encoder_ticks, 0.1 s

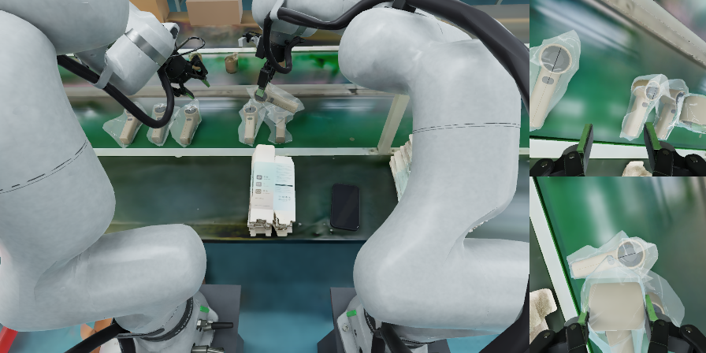R joints 0 51 25 -68 0 113 -54, 691 51 132, -16 31 -94, 94 -25 -24, 52. L joints 13 16 -6 -120 -41 147 17, 641 255 171, 33 -35 -88, 34 -82 45, 55. Camera -110 5 717, 59 4 -80, 3 -100 -3
2046,2634,2338,1276,2053,3329,1431,52,2195,2229,1980,679,1580,3716,2245,55

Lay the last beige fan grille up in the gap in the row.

2055,2635,2358,1315,2131,3275,1561,11,2223,2101,1946,545,1411,3723,2378,55
